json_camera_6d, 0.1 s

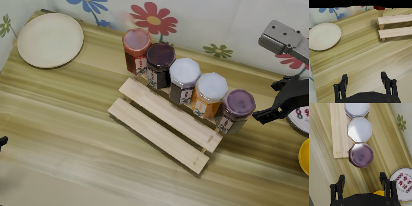R 224 -5 651, -35 14 93, 60 -73 33, 72. L -364 60 732, 52 -35 78, 78 57 -26, 72. Camera 906, 0 -40 -91
{"right": {"position": [0.224, -0.005, 0.651], "rotation": [-0.724, -0.667, -0.175, 0.595, -0.732, 0.330], "gripper": 0.072}, "left": {"position": [-0.364, 0.060, 0.732], "rotation": [0.357, -0.738, -0.572, 0.778, 0.574, -0.255], "gripper": 0.072}}

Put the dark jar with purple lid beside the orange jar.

{"done": true}
